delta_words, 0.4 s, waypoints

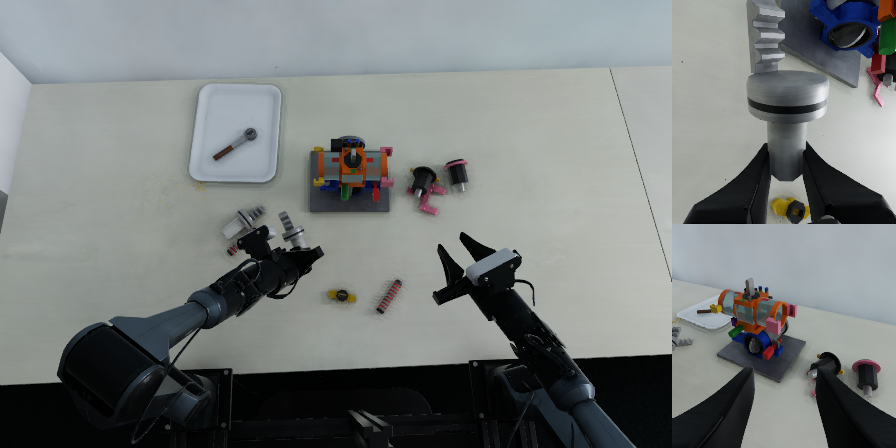R 217 786 243, -44 25 86, 89 1 45, 41. L -54 914 260, 41 74 54, 78 -59 21, 25. Camera 993, 1 94 34, 100 -1 0

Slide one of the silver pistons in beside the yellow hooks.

R right 0 tipaway 0 open 1 L left 52 up 36 away 15 tipaway 15 cw 22 tipleft 27 close 25
